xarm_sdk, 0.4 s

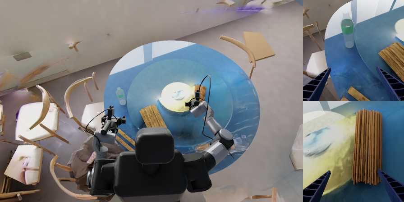R 571 -392 66, 65 -12 -75, -16 -99 2, 103. L 440 228 192, 82 -12 -56, -14 -99 0, 103. Camera -129 -11 1348, 50 -2 -86, -5 -100 -1
right.set_servo_cartesian([571.2, -392.4, 65.6, 178.4, -41.6, -8.4])
right.set_gripper_position(843)
left.set_servo_cartesian([439.8, 228.3, 192.4, 180.0, -55.8, -8.0])
left.set_gripper_position(850)

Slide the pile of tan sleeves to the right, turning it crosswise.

right.set_servo_cartesian([566.2, -370.0, 73.3, 177.8, -40.7, -2.4])
right.set_gripper_position(850)
left.set_servo_cartesian([440.1, 232.0, 195.3, 179.6, -55.9, -7.4])
